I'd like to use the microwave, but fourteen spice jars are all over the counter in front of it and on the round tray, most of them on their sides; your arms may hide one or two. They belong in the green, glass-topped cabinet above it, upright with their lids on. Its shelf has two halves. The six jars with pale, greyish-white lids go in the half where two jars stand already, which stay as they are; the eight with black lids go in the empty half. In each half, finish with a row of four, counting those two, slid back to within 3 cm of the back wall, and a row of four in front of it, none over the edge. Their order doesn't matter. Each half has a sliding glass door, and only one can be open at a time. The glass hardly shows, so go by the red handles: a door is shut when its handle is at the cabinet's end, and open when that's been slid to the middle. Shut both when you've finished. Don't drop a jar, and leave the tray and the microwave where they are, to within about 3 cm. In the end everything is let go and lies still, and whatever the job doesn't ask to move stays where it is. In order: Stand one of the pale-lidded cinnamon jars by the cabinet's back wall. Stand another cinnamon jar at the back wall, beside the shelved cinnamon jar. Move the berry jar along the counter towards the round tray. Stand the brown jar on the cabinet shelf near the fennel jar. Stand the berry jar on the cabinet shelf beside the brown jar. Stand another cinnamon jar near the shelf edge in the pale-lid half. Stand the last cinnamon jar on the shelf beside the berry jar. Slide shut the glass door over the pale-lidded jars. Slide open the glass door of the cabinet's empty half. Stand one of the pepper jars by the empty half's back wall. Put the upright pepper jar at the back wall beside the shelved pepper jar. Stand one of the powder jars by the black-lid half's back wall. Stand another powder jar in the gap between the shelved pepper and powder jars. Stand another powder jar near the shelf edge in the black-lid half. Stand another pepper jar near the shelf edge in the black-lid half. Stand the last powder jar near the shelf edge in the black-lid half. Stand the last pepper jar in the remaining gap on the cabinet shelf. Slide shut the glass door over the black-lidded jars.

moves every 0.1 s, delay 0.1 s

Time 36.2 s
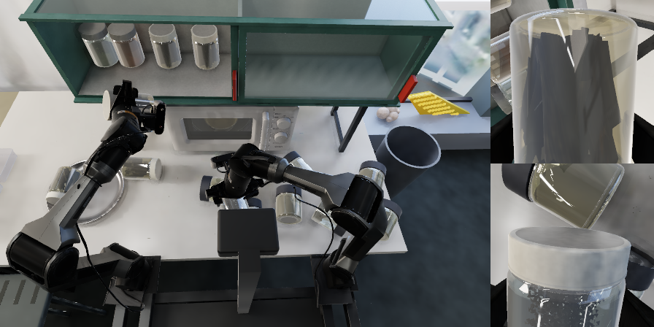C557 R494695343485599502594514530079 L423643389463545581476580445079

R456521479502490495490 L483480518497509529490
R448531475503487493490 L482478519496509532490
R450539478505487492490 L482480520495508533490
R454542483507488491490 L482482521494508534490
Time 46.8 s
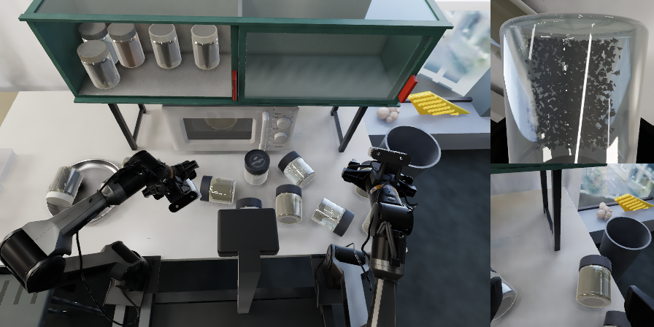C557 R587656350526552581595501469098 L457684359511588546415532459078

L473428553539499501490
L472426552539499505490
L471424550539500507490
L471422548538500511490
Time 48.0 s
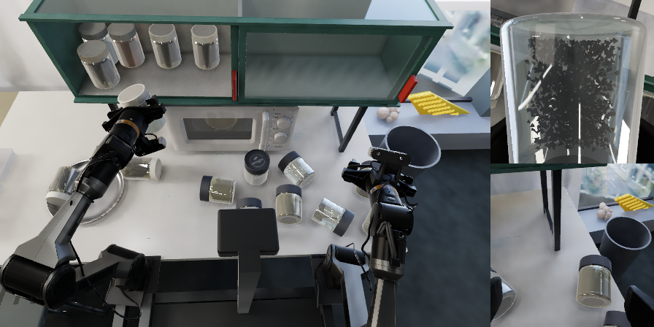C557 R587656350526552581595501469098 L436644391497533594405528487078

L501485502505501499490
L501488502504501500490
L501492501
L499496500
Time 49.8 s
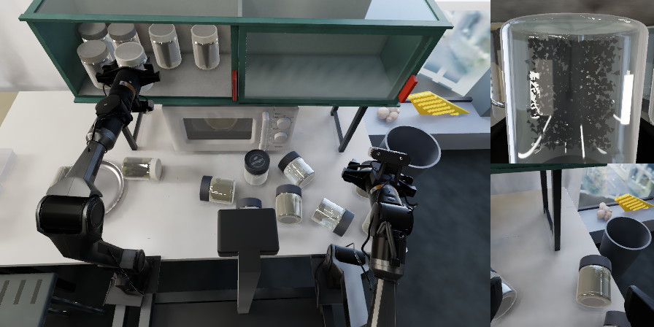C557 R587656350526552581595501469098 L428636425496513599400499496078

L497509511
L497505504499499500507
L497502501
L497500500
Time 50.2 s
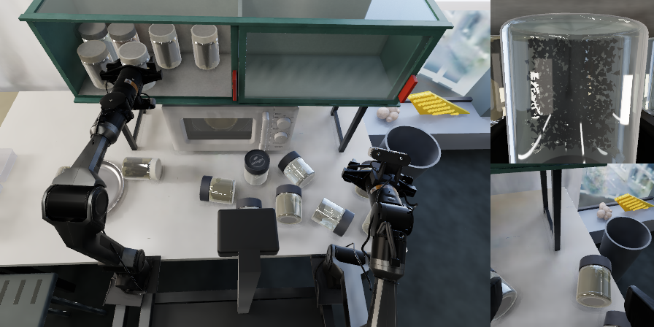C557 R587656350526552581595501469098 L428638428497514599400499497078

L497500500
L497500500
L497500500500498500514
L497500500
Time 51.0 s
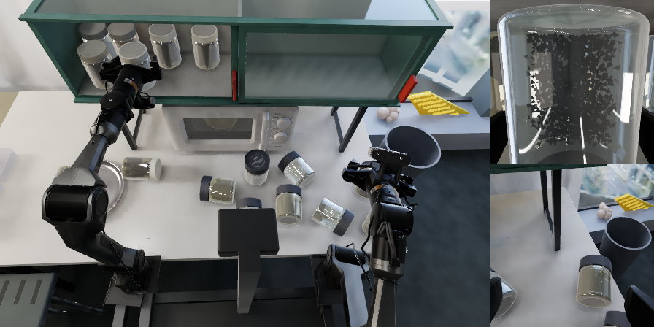C557 R587656350526552581595501469098 L428638428497514599400499497098

L498501500
hold
hold
hold
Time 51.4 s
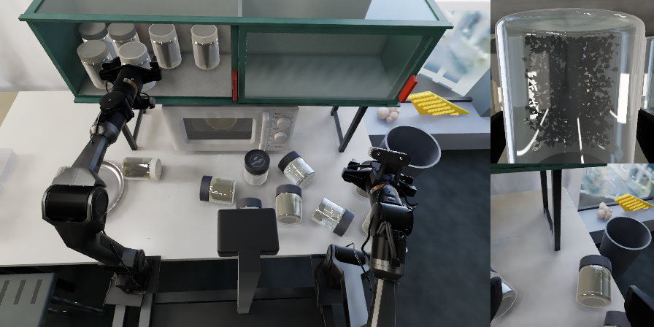C557 R587656350526552581595501469098 L428638428496515599400499496098

hold
hold
hold
L501498487
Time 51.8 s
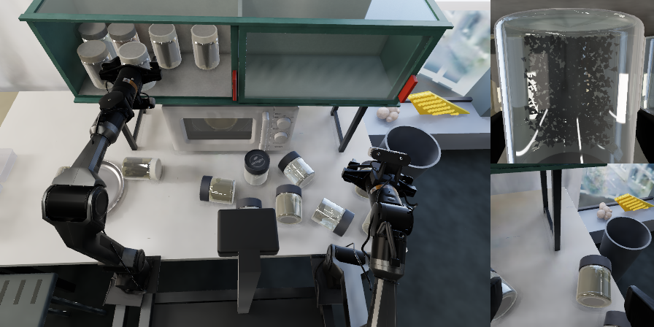C557 R587656350526552581595501469098 L428638428496515599400499496098

L501497474
L501498460500499499500
L502499452500499497500
L502512451497495489500
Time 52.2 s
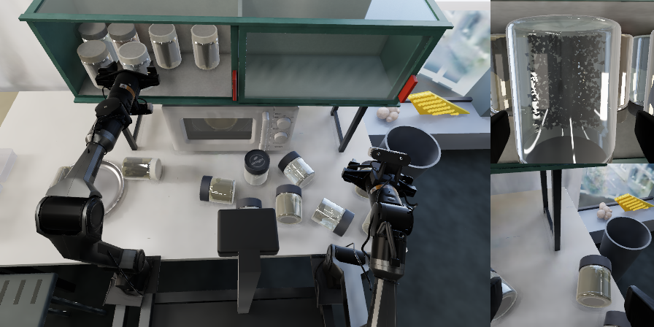C557 R587656350526552581595501469098 L427637418494515599400499495098

L501525452494491481500
L500537458489487474500
L498543462487486472500
L498546467485484472500
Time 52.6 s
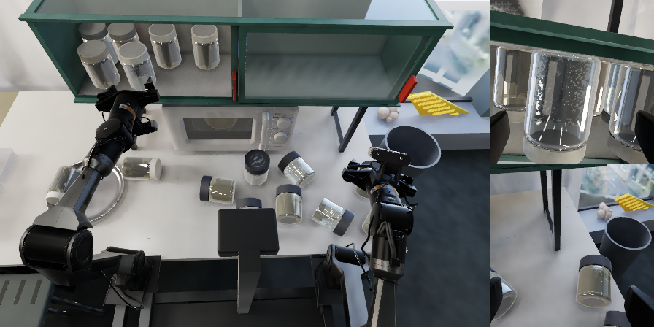C557 R587656350526552581595501469098 L427646404486526596404522481098

L498548469484484473500
L499548473483482475500
L499549475482482477500
L499549478480480479500
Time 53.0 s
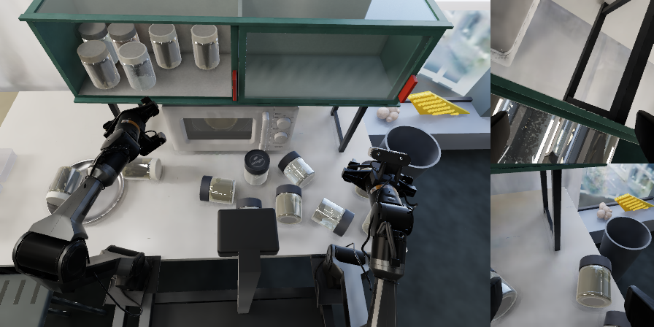C557 R587656350526552581595501469098 L426660395477547585420541456098

L499551481479480480500
L500553485478478482500
L501549488478478484500
L501547489478477486500
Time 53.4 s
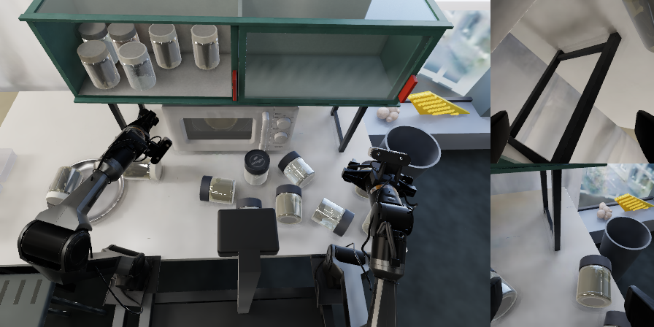C557 R587656350526552581595501469098 L424676390471571564443541429098

L501547489478476487500
L500546489478475489500
L500546489478474490500
L499545489478474492500
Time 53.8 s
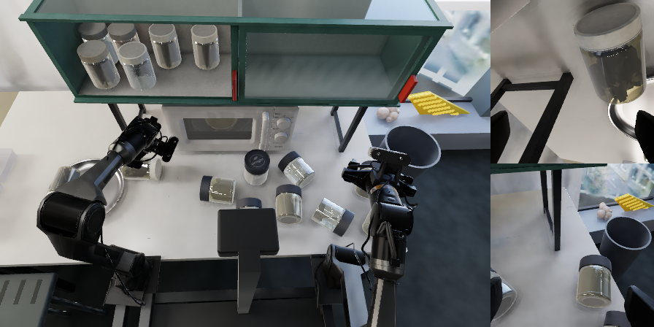C557 R587656350526552581595501469098 L425691387467587536469526409098

L499544488478474493500
L499530491485482495500
L499515493492490498500
L499505497498496499500
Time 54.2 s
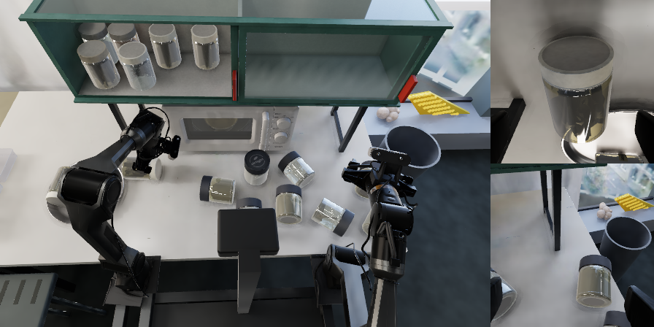C557 R587656350526552581595501469098 L425702385468594513490510401098

L499502499
L499502499
L499502499
L499502499
L499502499
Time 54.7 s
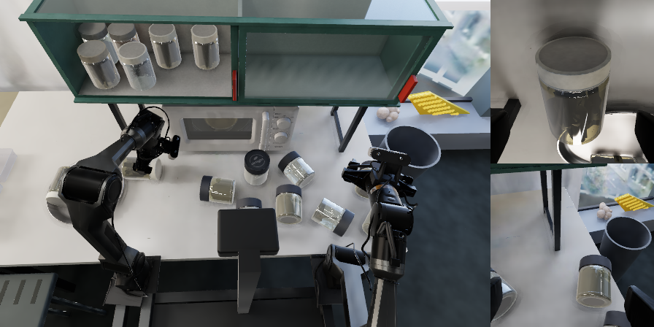C557 R587656350526552581595501469098 L424702384468594512492510401098

hold
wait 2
L496514502495498501500
L491527504491496503500
L488537505492497503500
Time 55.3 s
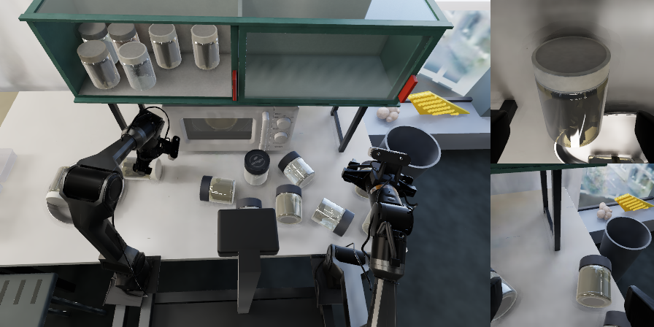C557 R587656350526552581595501469098 L423706384467594507494505400098

L486538505495498502500
L487534506
L488531506
L491522504
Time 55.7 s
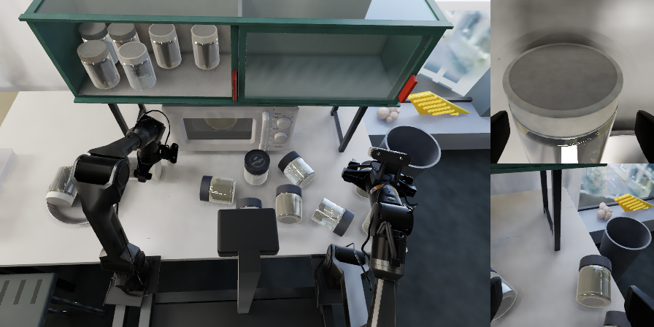C557 R587656350526552581595501469098 L419719385466594500497499400098

L493516504
L496508502500501500492
L497503502500501500492
L498501501500501501495
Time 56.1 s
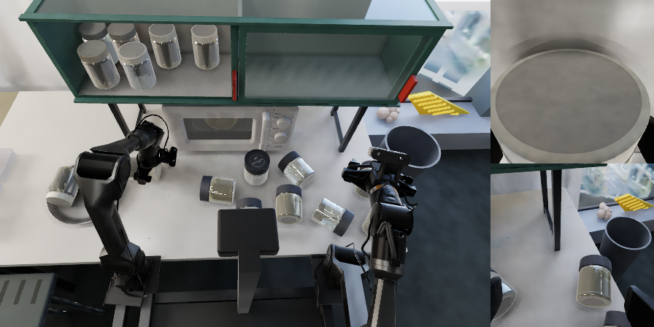C557 R587656350526552581595501469098 L417722385466594501497500400091

hold
hold
hold
L499500501500501500460
L500500501500501500460
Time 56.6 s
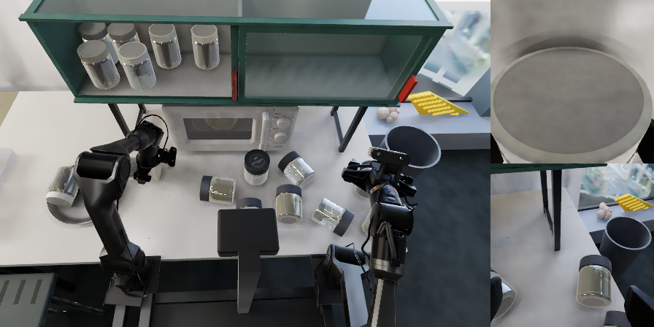C557 R587656350526552581595501469098 L417723385466594501497500400079

L500500501500501500460
L500500501500500500460
L500494501500500500460
L500488501
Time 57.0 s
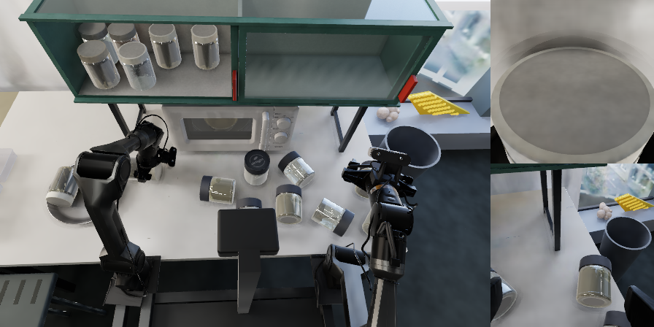C557 R587656350526552581595501469098 L417723385466594501497500400079

L502474501503499499490
L504461501504497498490
L513447502512492492490
L521438503518488486490
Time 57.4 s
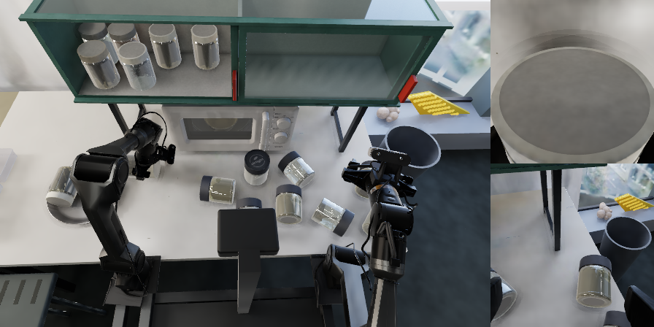C557 R587656350526552581595501469098 L418715386467594504499504400079

L528436503521486482490
L530437503522485480490
L532439502522486478490
L534439502522486477490
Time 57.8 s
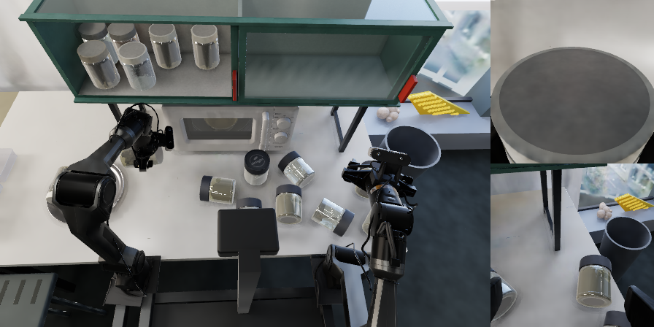C557 R587656350526552581595501469098 L425696386483596522517525405079

L535437503522487476490
L536435505523487474490
L537433507523488473490
L538432508523489472490
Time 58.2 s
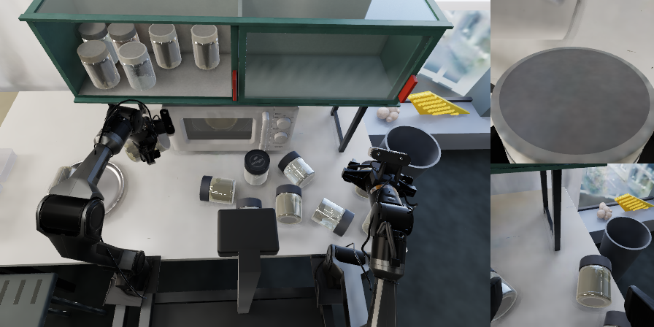C557 R587656350526552581595501469098 L435679387501591541538538416079

L538431508522490470490
L538429508521491469490
L535432508519492470490
L533435507518493472490
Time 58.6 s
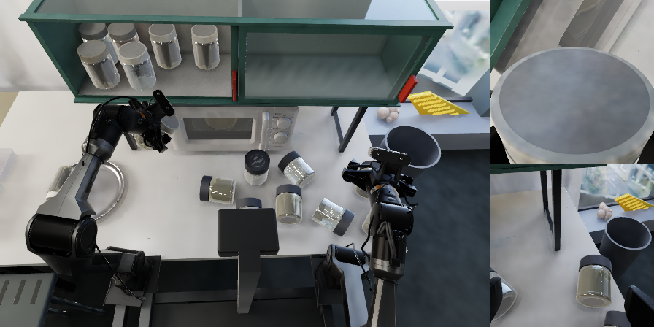C557 R587656350526552581595501469098 L445662390520578559559539429079

L523452504513496480490
L513467502509498488490
L507477500506499494490
L505481500505500496490
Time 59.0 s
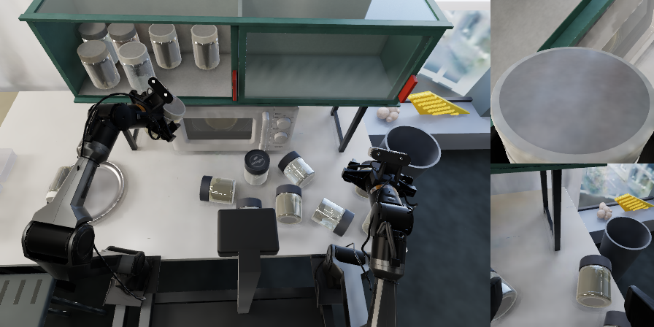C557 R587656350526552581595501469098 L450655391528570565566535434079

L504481500505500496490
L504482500505500496490
L503485499505500497490
L502489500503500498490
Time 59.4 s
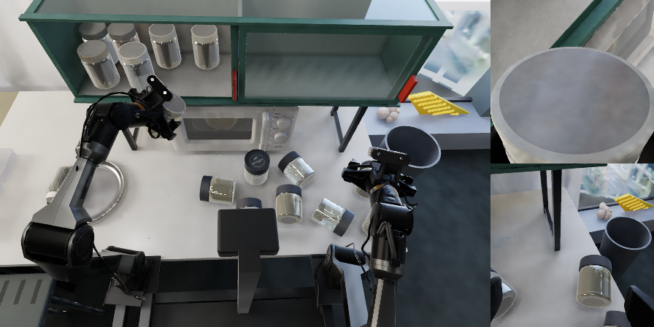C557 R587656350526552581595501469098 L450652391529568568567536435079

L501494500
L501498500
hold
hold
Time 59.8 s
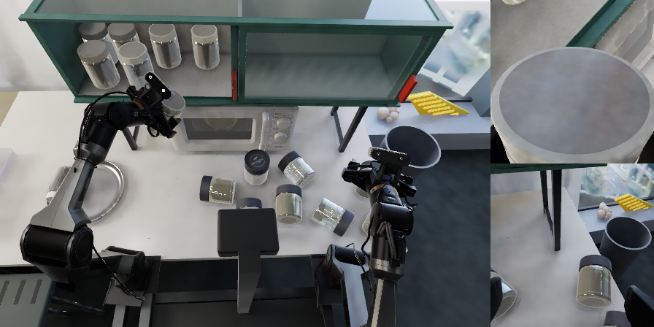C557 R587656350526552581595501469098 L451650391530566569568536436079

hold
L509487504503499492490
L518472508507498484490
L528459518510497475490
L535452526512496470490
L538461537509495469490
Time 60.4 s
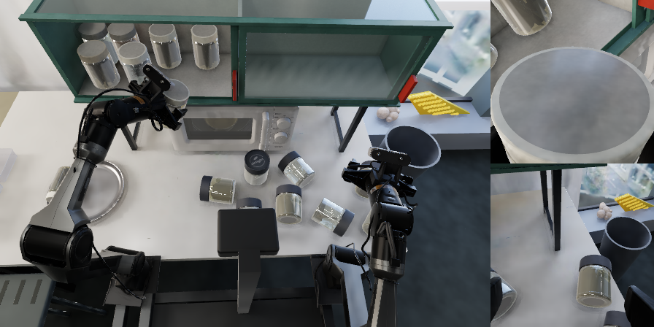C557 R587656350526552581595501469098 L459639395541550576576527441079

L538474546505495470490
L535492551501495476490
L532503552499495482490
L531507551498497489490
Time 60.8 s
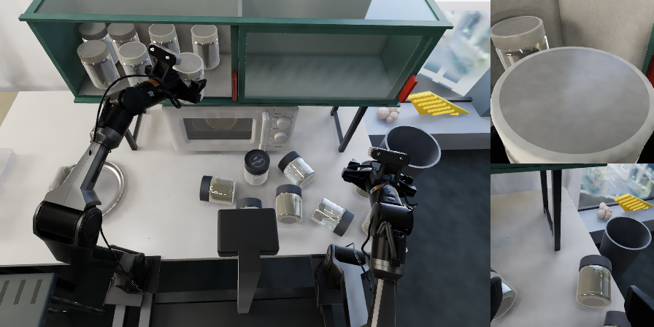C557 R587656350526552581595501469098 L471633410549533581584506446079

L530507549499499494490
L525509541499500497490
L520511534
L511513522
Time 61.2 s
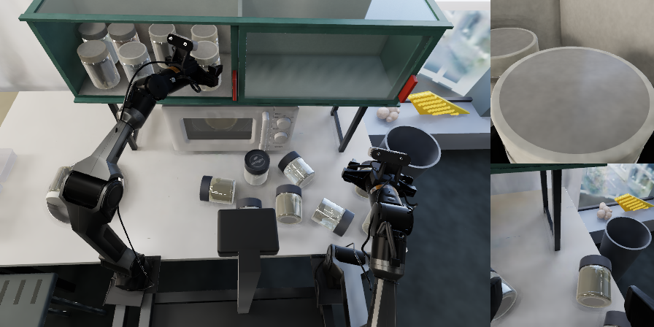C557 R587656350526552581595501469098 L480636424551531580584500446079

L505513513
L501510507501499501506
L501506505
L501507503
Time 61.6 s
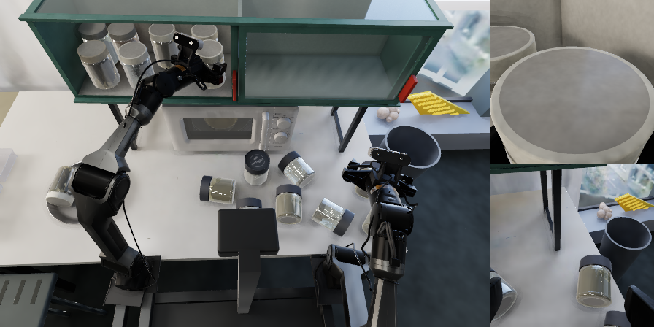C557 R587656350526552581595501469098 L481637427550530581585500447079

L501508503
L501509503
L500509503499500502514
L500508502
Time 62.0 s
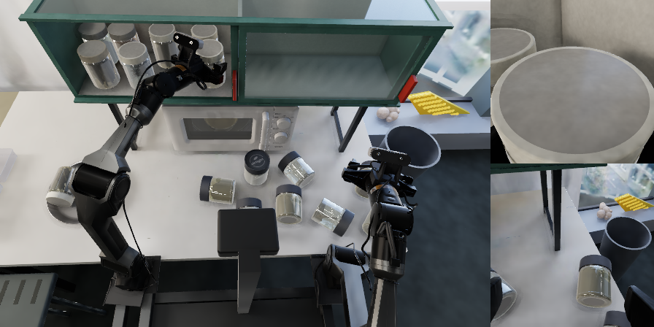C557 R587656350526552581595501469098 L481637427550530581585500447084

L500507501499500501515
L501507501499500501508
L501506501
L501504500
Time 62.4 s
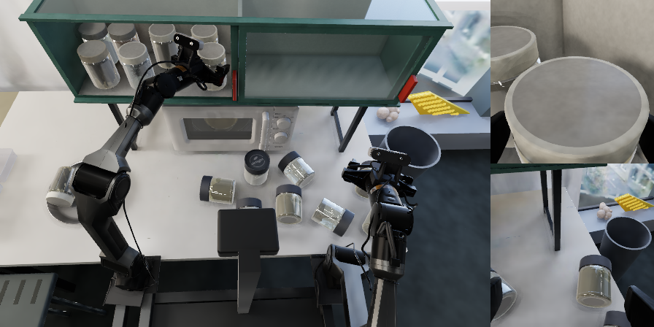C557 R587656350526552581595501469098 L481638428550530581585501447098

L500502500
hold
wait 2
L493497489
L485493478
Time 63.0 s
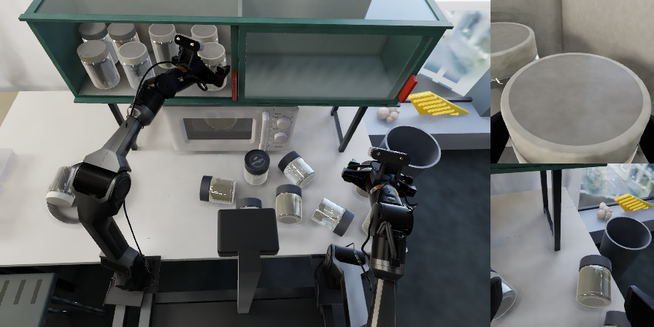C557 R587656350526552581595501469098 L481640427550531581585501447098

L475489466500499501500
L469482459500499501500
L455492458498497505500
L445505460495497510500
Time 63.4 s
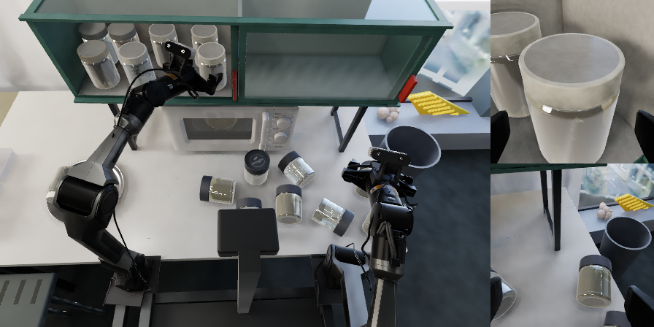C557 R587656350526552581595501469098 L473637416548533581585502448098

L436520464492495515500
L432529467490494517500
L431534469488493517500
L431536469487492517500
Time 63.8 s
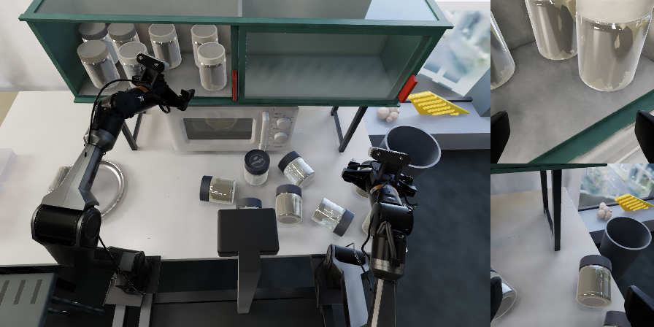C557 R587656350526552581595501469098 L451645404536549579588511453098

L431537469485491516500
L431537470485491515500
L431538470483490513500
L432539470483489512500
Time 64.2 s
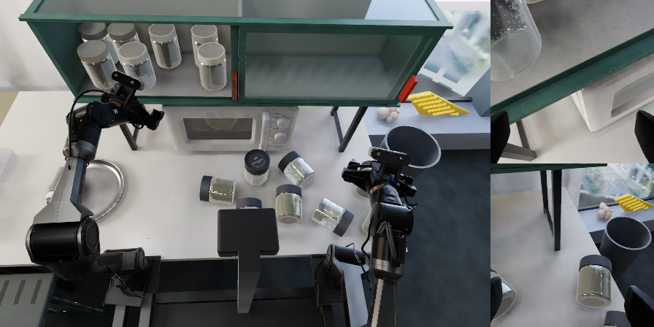C557 R587656350526552581595501469098 L428658395518567572590518461098

L433539469482488510500
L433539469481488509500
L433539468481488507500
L433542468480488505500
